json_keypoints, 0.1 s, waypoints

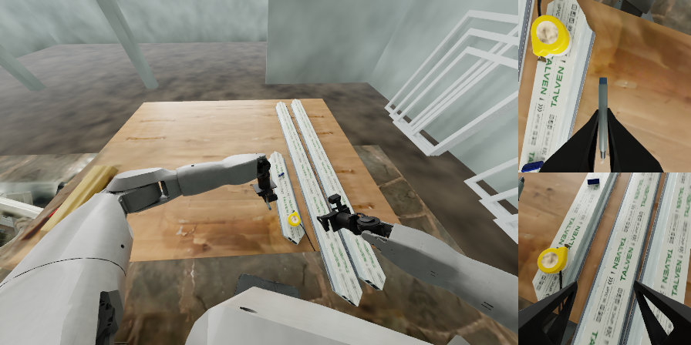R 461 -176 123, 49 36 -80, 59 -81 0, 87. L 487 110 105, -29 -18 -94, -54 84 1, 13. Base. Head 12 53. Camera 148 72 774, 59 13 -79, 21 -98 0
{"right": {"points": [402.4, -219.4, 218.4, 429.0, -133.1, 122.8, 492.4, -219.9, 122.6]}, "left": {"points": [521.8, 132.2, 217.7, 478.0, 124.3, 105.1, 495.9, 96.7, 104.9]}, "base": [0.0, 0.0, 0.000], "head": [0.211, 0.916]}

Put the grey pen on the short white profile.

{"right": {"points": [402.6, -218.7, 218.8, 429.0, -132.9, 122.6, 492.5, -220.5, 122.6]}, "left": {"points": [578.7, 66.2, 207.8, 536.6, 59.6, 95.2, 545.2, 41.5, 94.8]}, "head": [0.211, 0.919]}
